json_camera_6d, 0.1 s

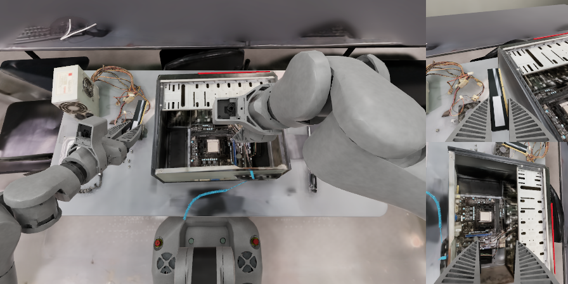R 63 -46 561, -17 3 98, -1 -100 3, 58. L -246 -46 675, 20 -45 87, 96 25 -9, 28. Base. Camera 809, 0 -33 -94
{"right": {"position": [0.063, -0.046, 0.561], "rotation": [-0.985, 0.006, -0.171, -0.012, -0.999, 0.032], "gripper": 0.058}, "left": {"position": [-0.246, -0.046, 0.675], "rotation": [0.174, -0.856, -0.487, 0.964, 0.250, -0.095], "gripper": 0.028}, "base": [0.000, 0.000, 0.000]}

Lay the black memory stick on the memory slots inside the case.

{"right": {"position": [0.063, -0.046, 0.561], "rotation": [-0.985, 0.007, -0.171, -0.012, -0.999, 0.033], "gripper": 0.058}, "left": {"position": [-0.233, -0.045, 0.656], "rotation": [0.251, -0.830, -0.499, 0.926, 0.355, -0.124], "gripper": 0.000}, "base": [0.000, 0.000, 0.000]}
